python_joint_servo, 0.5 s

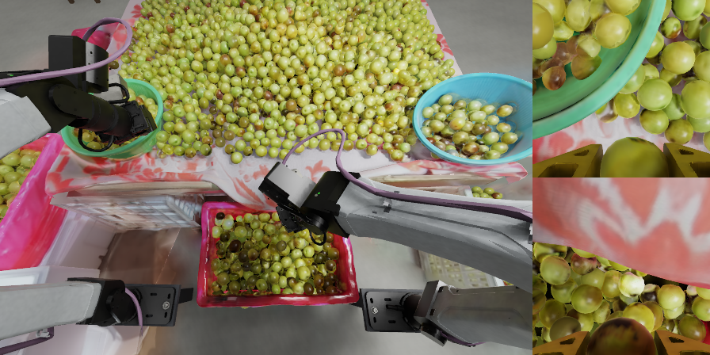R joints 55 98 55 -37 9 32, 203 -65 405, 23 6 -97, 38 -92 4, 31. L joints -3 88 67 -41 -5 -24, 373 306 521, 48 6 -88, 36 -92 13, 29. Camera 55 -1 940, 42 2 -91, 2 -100 -2
right.servo_j([0.956, 1.702, 0.951, -0.638, 0.157, 0.550])
right.gripper.move(0.031)
left.servo_j([-0.050, 1.532, 1.166, -0.710, -0.086, -0.426])
left.gripper.move(0.029)

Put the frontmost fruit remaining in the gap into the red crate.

right.servo_j([1.229, 1.720, 0.486, -0.121, 0.265, 0.842])
right.gripper.move(0.027)
left.servo_j([0.181, 1.771, 1.514, -0.788, -0.051, -0.172])
left.gripper.move(0.026)
